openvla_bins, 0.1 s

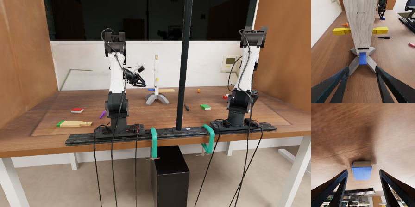R 523 11 960, -3 99 12, 98 5 -17, 70. L -75 -124 1055, 85 45 29, 12 36 -92, 59. Camera 378, 0 -93 -36

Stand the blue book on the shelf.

128 130 128 128 128 128 176 128 128 128 128 128 128 151
